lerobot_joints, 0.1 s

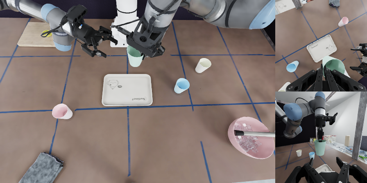R joints 23 -72 100 1 78 18, 420 -65 295, 51 84 -18, 85 -52 0, 87. L joints -46 -145 -101 -63 -129 -26, 479 64 318, -10 -12 -99, -51 -85 15, 7. Camera 807 3 704, -40 7 -91, 6 100 5
{"right_j1.pos": 23.0, "right_j2.pos": -72.3, "right_j3.pos": 100.2, "right_j4.pos": 0.5, "right_j5.pos": 77.8, "right_j6.pos": 17.6, "right_grip.pos": 99, "left_j1.pos": -46.5, "left_j2.pos": -145.1, "left_j3.pos": -101.3, "left_j4.pos": -63.4, "left_j5.pos": -129.1, "left_j6.pos": -26.2, "left_grip.pos": 8}

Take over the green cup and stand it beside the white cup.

{"right_j1.pos": 21.4, "right_j2.pos": -80.0, "right_j3.pos": 106.2, "right_j4.pos": 2.6, "right_j5.pos": 76.4, "right_j6.pos": 16.7, "right_grip.pos": 100, "left_j1.pos": -49.2, "left_j2.pos": -133.5, "left_j3.pos": -109.8, "left_j4.pos": -64.6, "left_j5.pos": -130.6, "left_j6.pos": -20.7, "left_grip.pos": 1}
